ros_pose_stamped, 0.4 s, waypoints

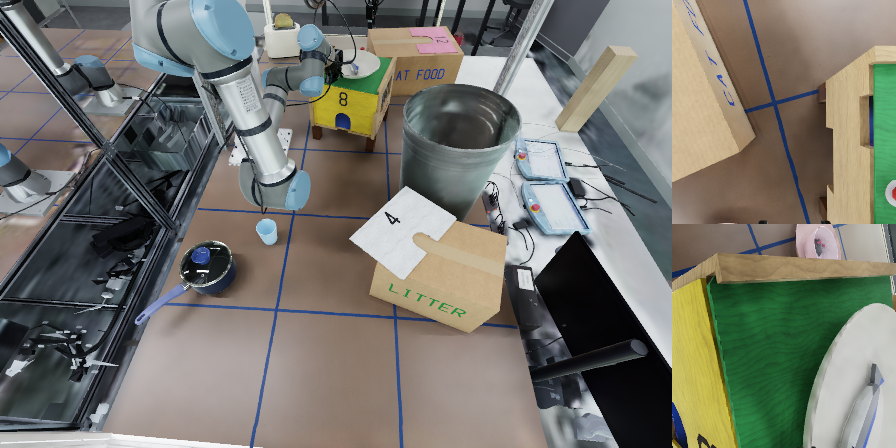R 367 55 346, 32 61 -72, 34 64 69, 4. L 492 402 396, 0 -1 -100, -28 -96 2, 36. Camera 413 -1126 991, -3 57 -82, 100 5 0
right_pose: {position: {x: 0.3673, y: 0.0554, z: 0.3460}, orientation: {x: 0.223, y: 0.901, z: 0.362, w: 0.089}}
right_gripper: {position: 0.0045}
left_pose: {position: {x: 0.4919, y: 0.4019, z: 0.3957}, orientation: {x: 0.990, y: -0.142, z: -0.001, w: 0.008}}
left_gripper: {position: 0.0362}

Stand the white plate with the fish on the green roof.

right_pose: {position: {x: 0.3663, y: 0.0553, z: 0.3371}, orientation: {x: 0.220, y: 0.900, z: 0.365, w: 0.089}}
right_gripper: {position: 0.0229}
left_pose: {position: {x: 0.4914, y: 0.4025, z: 0.3952}, orientation: {x: 0.990, y: -0.142, z: 0.000, w: 0.007}}
